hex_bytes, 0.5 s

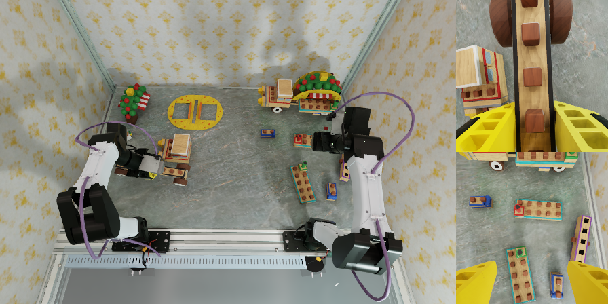R 344 717 447, 5 82 57, 100 -2 -5, 70. L -263 834 398, 48 87 12, -16 22 -96, 31. Camera 954, 1 87 49, 100 -1 0

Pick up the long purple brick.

7FD7FD7FE7F97FD7FA40C70E84C9556C37F06A7FFF
